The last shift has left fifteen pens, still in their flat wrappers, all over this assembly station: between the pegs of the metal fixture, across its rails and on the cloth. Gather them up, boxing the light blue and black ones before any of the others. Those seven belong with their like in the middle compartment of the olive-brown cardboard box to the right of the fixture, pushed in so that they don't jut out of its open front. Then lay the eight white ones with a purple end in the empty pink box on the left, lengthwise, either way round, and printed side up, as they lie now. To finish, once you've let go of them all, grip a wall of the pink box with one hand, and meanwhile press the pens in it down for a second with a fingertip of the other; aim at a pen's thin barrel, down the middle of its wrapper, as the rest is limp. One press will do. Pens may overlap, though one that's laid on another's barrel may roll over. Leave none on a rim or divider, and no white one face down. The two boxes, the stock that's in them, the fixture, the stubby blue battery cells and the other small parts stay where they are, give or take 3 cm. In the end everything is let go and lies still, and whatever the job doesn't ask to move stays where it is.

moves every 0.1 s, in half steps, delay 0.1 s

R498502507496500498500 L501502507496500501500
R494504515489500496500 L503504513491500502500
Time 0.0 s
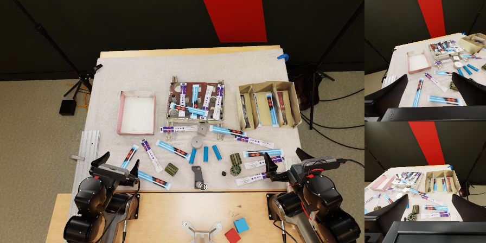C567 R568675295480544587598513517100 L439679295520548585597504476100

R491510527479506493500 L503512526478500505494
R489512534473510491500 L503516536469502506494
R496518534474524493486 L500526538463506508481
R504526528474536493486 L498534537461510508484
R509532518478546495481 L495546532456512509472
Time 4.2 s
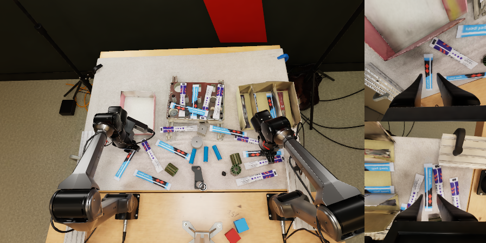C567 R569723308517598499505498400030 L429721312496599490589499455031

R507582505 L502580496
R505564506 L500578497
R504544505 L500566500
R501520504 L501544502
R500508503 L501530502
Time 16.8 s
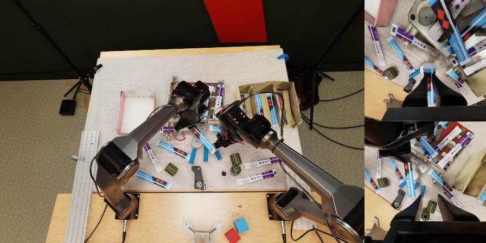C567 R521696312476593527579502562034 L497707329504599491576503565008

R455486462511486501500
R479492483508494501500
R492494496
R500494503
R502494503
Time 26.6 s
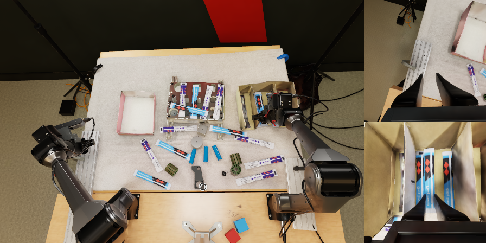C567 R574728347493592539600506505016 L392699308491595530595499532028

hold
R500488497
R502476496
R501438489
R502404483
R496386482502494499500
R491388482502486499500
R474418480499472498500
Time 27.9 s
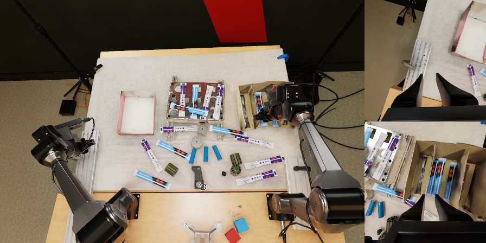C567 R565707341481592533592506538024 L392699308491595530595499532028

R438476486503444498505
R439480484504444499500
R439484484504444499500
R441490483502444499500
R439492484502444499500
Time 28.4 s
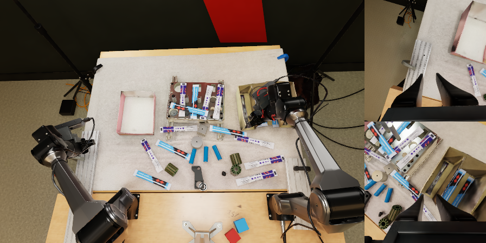C567 R555705339471592527575504566028 L392699308491595530595499532028

R441492483502444499500
R440494481502444499500
R440494481502444499500
R440504481502444499500
R440510481502444499500
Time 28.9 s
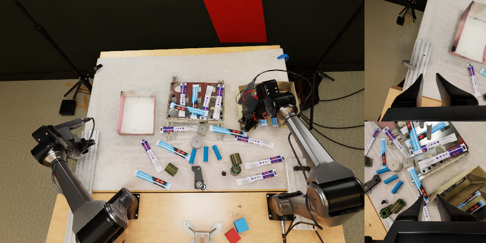C567 R543706336463592514543503590028 L392699308491595530595499532028

R442524482502446499500
R445534482502448499500
R458530485501458502500
R465520492503468500500
R478506497504482502500
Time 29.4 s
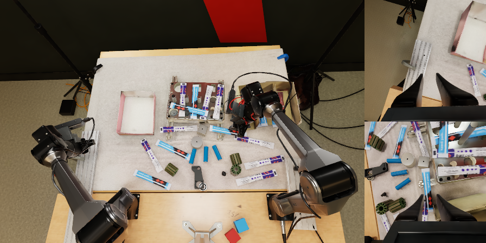C567 R535713333461592503517504598028 L392699308491595530595499532028

R484500500504490502500
R488494501502494503500
R490496500
R492496499
R492496499
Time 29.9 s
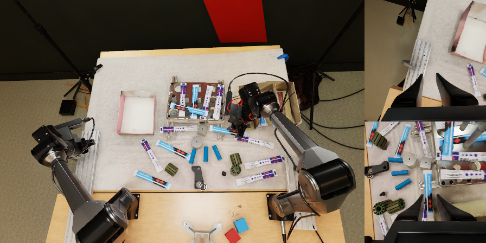C567 R534713333460592503515503599028 L392699308491595530595499532028

R493496501
R496496501
R498496501
hold
hold
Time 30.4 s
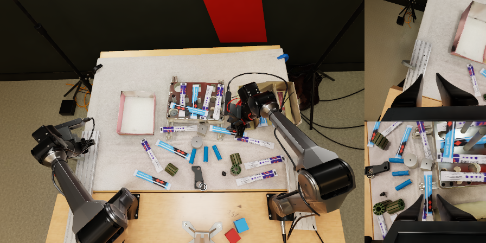C567 R533712333460591503513503599028 L392699308491595530595499532028

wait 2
R496514498
R492528499
R484554500500498500500
R480578498
R483578498
R489568499
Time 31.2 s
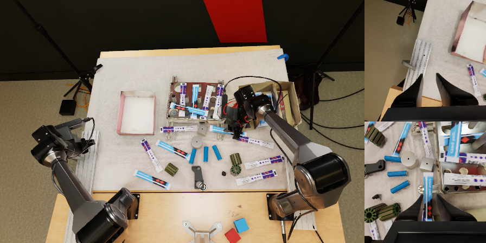C567 R530722333459591502511502599028 L392699308491595530595499532028

R494544499
R497530500
R500518497499502498471
R503514498499502498471
R505510496499502498485
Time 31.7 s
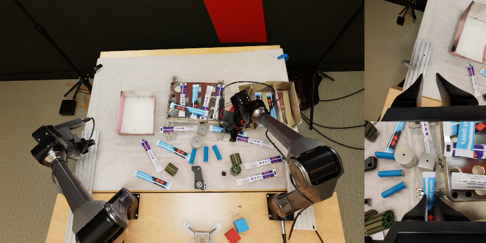C567 R529726334459591502511502599008 L392699308491595530595499532028

R505510496499502498492
R505510496499502498492
R503510495499502498492
R503502495
R503494495
R505464496
R505436496
R502400499
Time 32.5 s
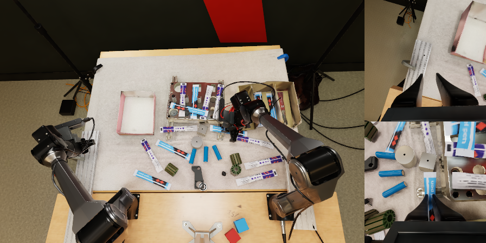C567 R529725332460591501511504599009 L392699308491595530595499532028

R501374504
R501388504
R502410499
R503446498
R503468498
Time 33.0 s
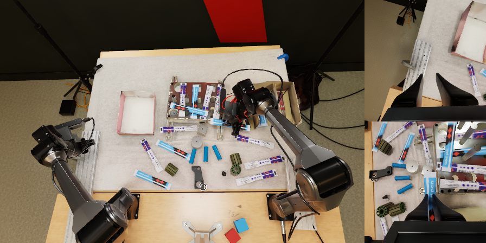C567 R529707333459591501511503599009 L392699308491595530595499532028

R502480499
R503482500
R501482502
R501484502
R501490502
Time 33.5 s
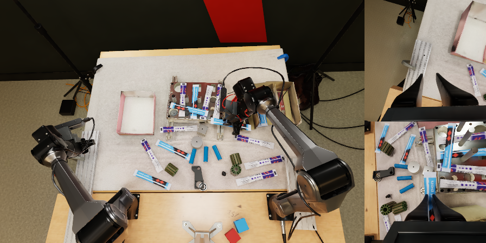C567 R529705333459591502511503599009 L392699308491595530595499532028

R501496502
hold
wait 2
R507488505499506498492
R515476509500512497492
R530468519502526496492
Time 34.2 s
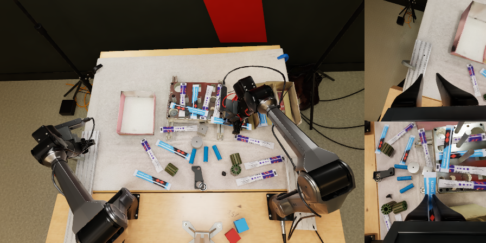C567 R530703334461592503514502599009 L392699308491595530595499532028

R547466527504536492492
R560482534503546490492
R565496538501550489492
R567508539501552489492
R567514539501552489492
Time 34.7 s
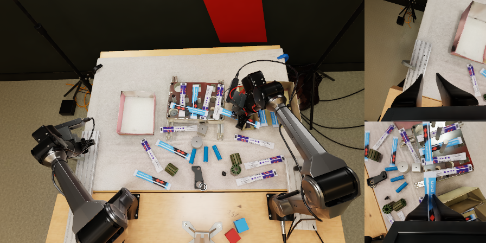C567 R539699339469594514540500591009 L392699308491595530595499532028

R565516540501552489492
R567518539500554490492
R567520539499554488492
R567522539497552490492
R567524539496552488492
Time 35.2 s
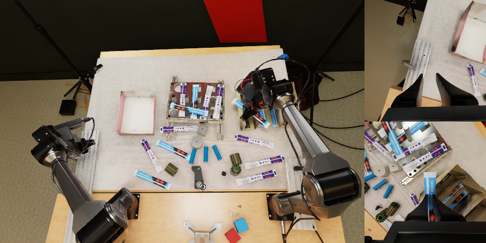C567 R552701346484596522570495572009 L392699308491595530595499532028

R566520542497552490492
R567518544497552490492
R566518542497552490492
R568520541494554489492
R567522536493554491492
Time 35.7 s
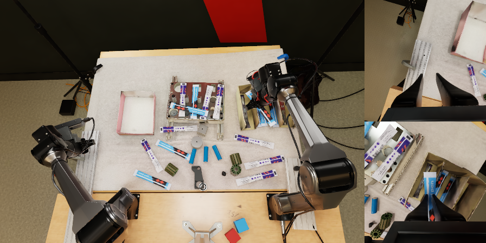C567 R565704355501597524591490540009 L392699308491595530595499532028

R568524535490554490492
R569526532490552490492
R562540530489546493492
R556554529491540495492
R541580526493528495492
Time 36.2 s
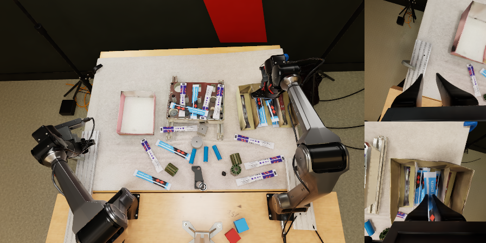C567 R576710361512598516598486511009 L392699308491595530595499532028

R530600525495516497492
R521602524499508498492
R518598519
R513574510
R511550507
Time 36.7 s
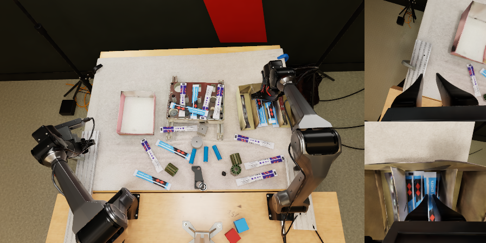C567 R579726365513598514599486506009 L392699308491595530595499532028

R510530503
R507520499
R508516497
R508516497
R508516497
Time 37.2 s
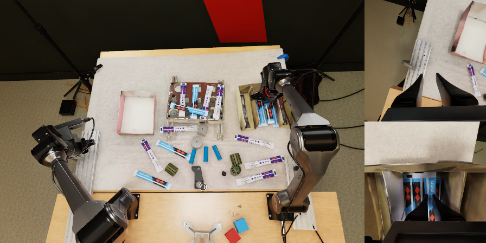C567 R579727366513598515599486506009 L392699308491595530595499532028

R508516497
R506514495
R505510496
R503504498
hold
hold
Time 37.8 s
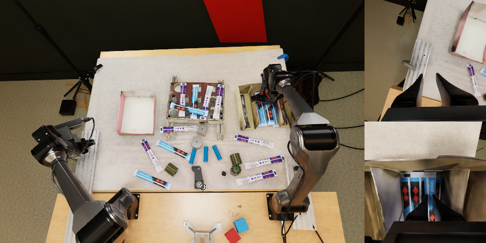C567 R580729365513598514599486505009 L392699308491595530595499532028

hold
R500500500500500500514
R500500500500500500508
R500500500500500500505
hold
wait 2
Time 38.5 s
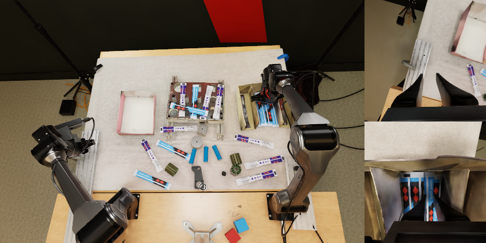C567 R580729365513598514599486505016 L392699308491595530595499532028

hold
R499488498
R499476496
R497442490
R493406485
R476384476502494499500
R458378469503490500500
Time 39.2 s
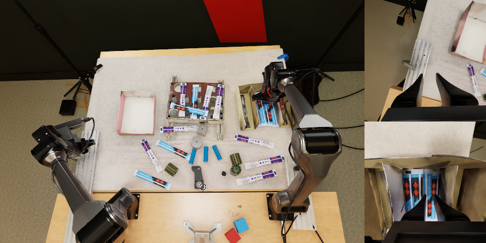C567 R580719363514598513599485506016 L392699308491595530595499532028

R423402457502480503500
R394428449499472506500
R372454441498464507507
R360474432496460508507
R356490427495460509507
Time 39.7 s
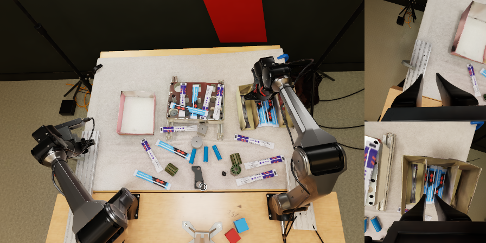C567 R561705354510598517596486524022 L392699308491595530595499532028

R356498427495460509500
R357502429495460509505
R357506429496460508500
R357510429496460508500
R357510432496460508500
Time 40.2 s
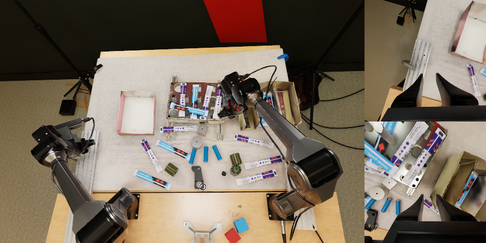C567 R533707341502599516586490551028 L392699308491595530595499532028

R357514435495460509500
R357518435495460509500
R355516436495460509500
R354514437495460509500
R352512436495460509500
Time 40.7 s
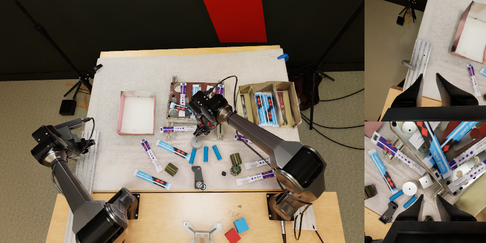C567 R507711328496599512568494573028 L392699308491595530595499532028

R352514436495460509500
R362520438493462508500
R373526439493464508500
R403524452494472505500
R430520463495478504500
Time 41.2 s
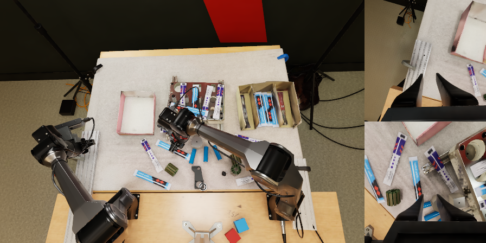C567 R482718317491599507550498587028 L392699308491595530595499532028

R457506478497486505500
R474498487498492504500
R484492492498496504500
R485492494498496504500
R487492493498496504500
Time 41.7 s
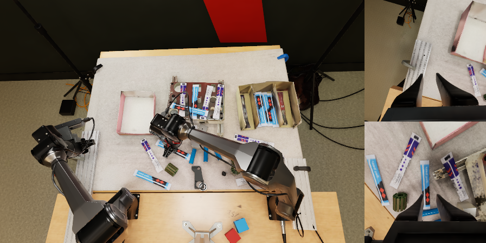C567 R478720316490599506546499589028 L392699308491595530595499532028

R488492491498496504500
R491494495
R493496495
R496496495
R498498497
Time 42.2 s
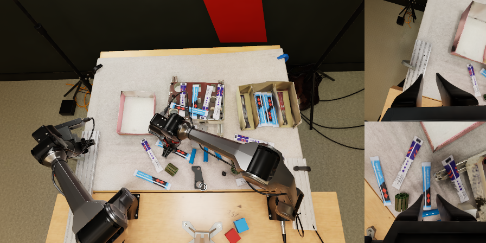C567 R477719315489599505545500589028 L392699308491595530595499532028

hold
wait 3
R499516498
R498530497501500502500
R495558497502498503500
R493582495
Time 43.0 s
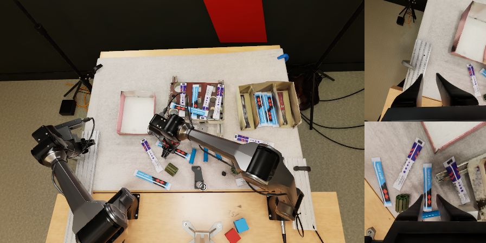C567 R475723315487599506544500590028 L392699308491595530595499532028

R496582495
R499570498
R500548500
R501532502
R503520500501500502471
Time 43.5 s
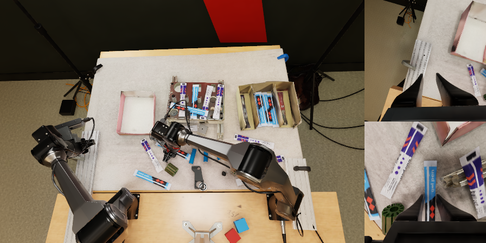C567 R474733315486599506544500590022 L392699308491595530595499532028

R506516498500500500471
R509516498499500498485
R512516499499502496492
R512516499499502496492
R512516499499502496492
R510502497
R510490497
R510452497
R509416498
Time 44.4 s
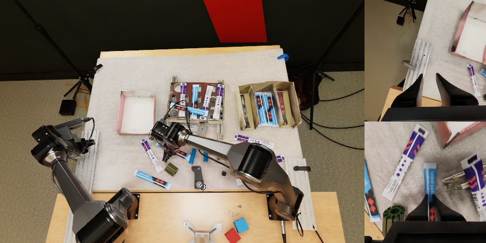C567 R474732314485599506543501590009 L392699308491595530595499532028

R506396501
R497386505
R495414507504500505492
R497448505
R498470504
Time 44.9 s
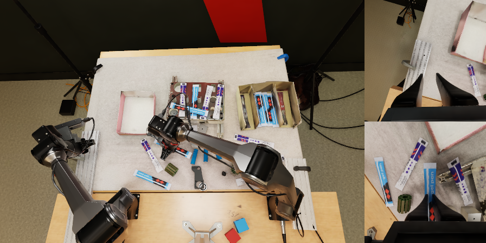C567 R475719314487599505543501590009 L392699308491595530595499532028

R498476504
R498476504
R497476505
R495478504
R497482502
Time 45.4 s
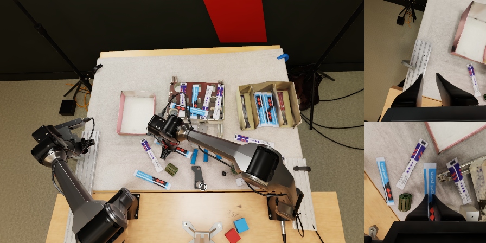C567 R475717314487599505543501590009 L392699308491595530595499532028

R500490503
hold
hold
hold
R515496506500506500492
R531492514500510500492
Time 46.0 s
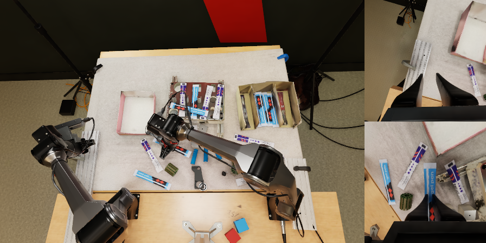C567 R475715314486599506543501590009 L392699308491595530595499532028

R571482528500522500492
R604480545499532498492
R627476558499542498492
R632474561499544498492
R635476559499546498492
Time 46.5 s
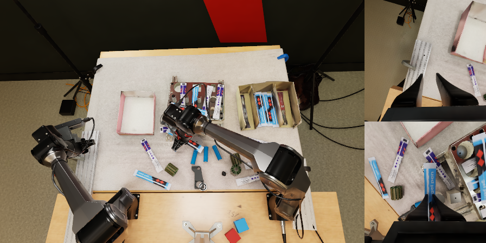C567 R496708323487599509561501579009 L392699308491595530595499532028

R639478556499544498492
R640486555497544500492
R642492554496544498492
R642500554496546498492
R642504551496544498492
